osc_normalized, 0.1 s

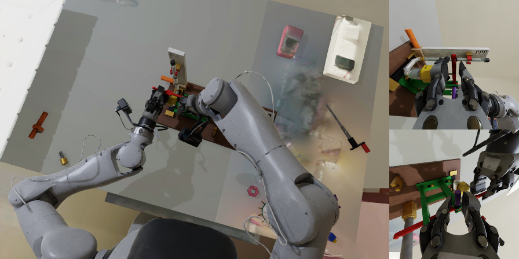R 481 104 182, 2 48 -88, 6 88 48, 22. L 524 201 175, 100 -8 -3, 3 0 100, 20. Camera 242 4 1031, 21 6 -98, 26 -97 0

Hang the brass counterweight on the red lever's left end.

[0.000, 0.000, 0.000, 0.000, 0.000, 0.000, 0.58, 0.000, 0.000, 0.000, 0.000, 0.000, 0.000, 0.64]
